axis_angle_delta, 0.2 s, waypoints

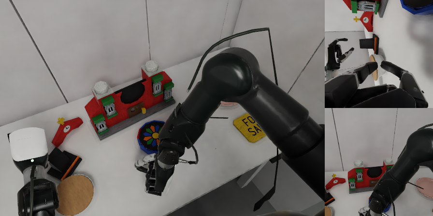R 388 84 85, 62 71 -35, -23 -27 -94, 5, tips -5 137 173, -4 163 173, -9 118 108, -35 125 113, -59 129 105. L 564 321 148, 49 14 -86, 85 -28 44, 43, tips 9 117 182, 9 182 180, 12 122 112, 39 125 116, 64 129 106. Camera 92 140 789, 53 -28 -80, -46 -89 0

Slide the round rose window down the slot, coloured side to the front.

right position: 1.1 -3.0 0.4; rotation: -0.76 0.41 -0.50 3.6; gripper: 1.3; thumb: 0.0 0.0 0.0
left position: -0.4 -3.3 1.4; rotation: -0.38 -0.08 -0.92 3.1; gripper: 4.8; thumb: 0.0 0.1 0.0; index: 0.0 0.0 0.0
